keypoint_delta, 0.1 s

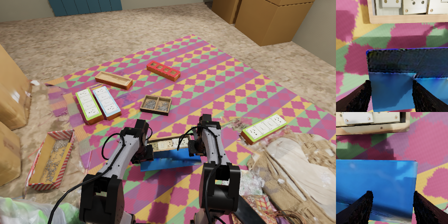R 140 767 376, -13 99 5, 99 13 9, 52. L -108 765 343, 10 99 5, 99 -11 12, 53. Camera 881, 0 76 65, 100 0 0

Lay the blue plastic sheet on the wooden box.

R497493494496497496486501496 L506495499508494504517500506
